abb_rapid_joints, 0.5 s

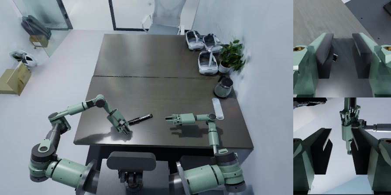R joints 114 -73 -78 -62 105 97 119, 429 -193 139, -6 99 -10, -87 -1 49, 21. L joints 33 67 -32 -89 -97 75 59, 350 112 72, -38 -52 -77, -83 55 4, 21. Camera -124 -50 1249, 56 2 -83, 4 -100 1
T_ROB_R: MoveAbsJ [114.3,-73.5,-78.0,-61.6,104.8,97.5,119.1], vmax, fine, tool0;
T_ROB_R: g_MoveTo 20.9;
T_ROB_L: MoveAbsJ [33.2,66.6,-32.4,-89.2,-97.4,74.9,58.6], vmax, fine, tool0;
T_ROB_L: g_MoveTo 21.2;

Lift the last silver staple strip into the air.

T_ROB_R: g_MoveTo 21.8;
T_ROB_L: MoveAbsJ [23.3,65.3,-21.3,-94.1,-90.7,75.4,56.6], vmax, fine, tool0;
T_ROB_L: g_MoveTo 21.5;
